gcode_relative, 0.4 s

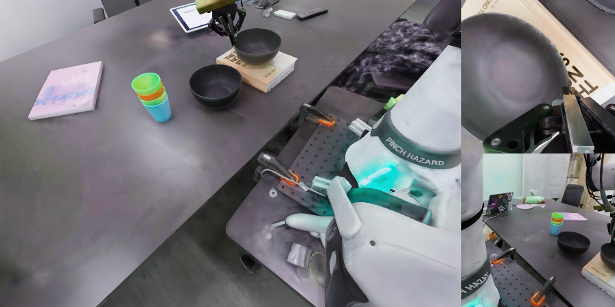R 562 -169 110, -17 -17 -97, 75 62 -24, 4. Camera 107 370 472, 38 -39 -84, -77 -63 -5

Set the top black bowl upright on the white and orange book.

G91 G1 X-3.2 Y0.4 Z0.8 A0.4 B0.7 C-0.2 S27.1
